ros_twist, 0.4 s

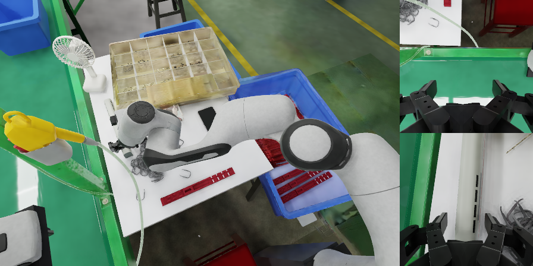R 678 177 38, 28 35 -89, 12 -94 -33, 56. L 337 321 307, 2 -1 -100, -100 -5 -2, 85. Camera 232 49 774, 46 -20 -87, -40 -92 0

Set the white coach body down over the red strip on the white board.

right_twist: {linear: {x: 0.002, y: 0.001, z: -0.004}, angular: {x: 0.01, y: 0.00, z: -0.01}}
right_gripper: {position: 0.016}
left_twist: {linear: {x: 0.000, y: 0.000, z: 0.000}, angular: {x: 0.00, y: 0.00, z: 0.00}}
left_gripper: {position: 0.085}
